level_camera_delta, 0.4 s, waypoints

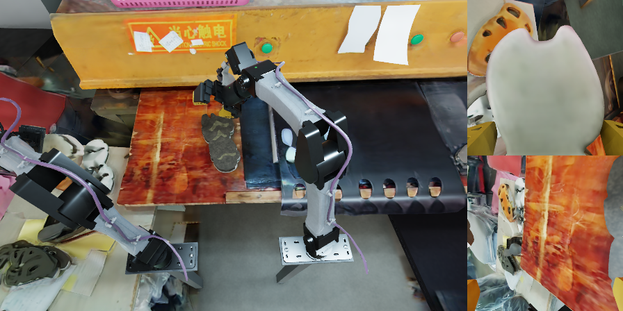R -88 625 547, -72 68 13, 70 71 14, 93. L -611 662 433, -34 73 59, 20 -56 81, 72. Camera 970, -2 86 51, 100 2 0

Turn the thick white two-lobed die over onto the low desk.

R514554497491500476501 L451539469474492506458
